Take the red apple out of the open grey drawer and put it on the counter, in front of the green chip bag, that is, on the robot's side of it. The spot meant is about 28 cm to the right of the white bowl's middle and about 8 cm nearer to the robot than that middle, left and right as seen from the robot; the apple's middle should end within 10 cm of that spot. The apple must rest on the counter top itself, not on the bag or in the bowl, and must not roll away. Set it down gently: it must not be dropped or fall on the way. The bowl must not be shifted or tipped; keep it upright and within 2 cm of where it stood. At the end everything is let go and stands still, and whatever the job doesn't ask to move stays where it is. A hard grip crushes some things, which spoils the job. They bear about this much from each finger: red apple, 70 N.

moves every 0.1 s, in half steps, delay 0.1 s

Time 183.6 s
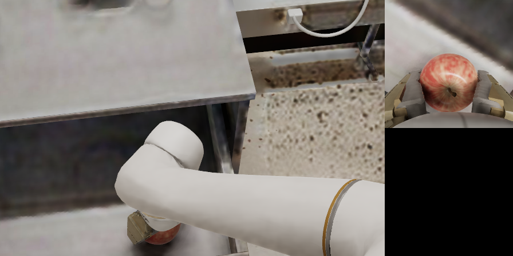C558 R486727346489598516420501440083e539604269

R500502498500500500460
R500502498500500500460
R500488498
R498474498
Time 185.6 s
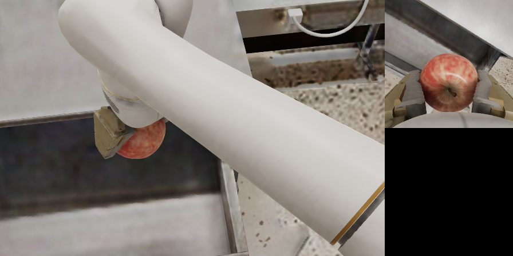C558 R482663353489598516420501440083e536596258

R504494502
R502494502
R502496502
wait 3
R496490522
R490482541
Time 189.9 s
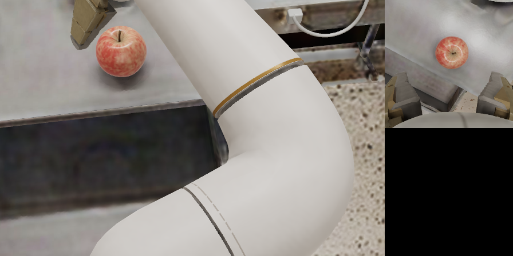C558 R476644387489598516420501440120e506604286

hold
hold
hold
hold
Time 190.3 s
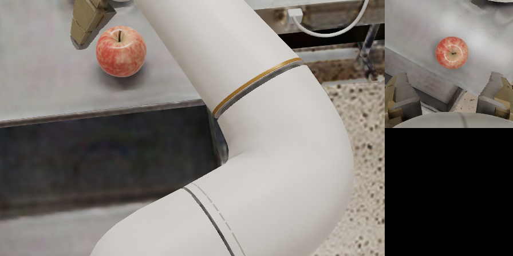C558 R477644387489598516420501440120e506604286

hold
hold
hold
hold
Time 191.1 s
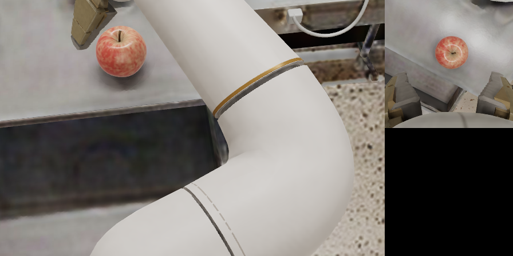C558 R477644387489598516420501440120e506604286

done
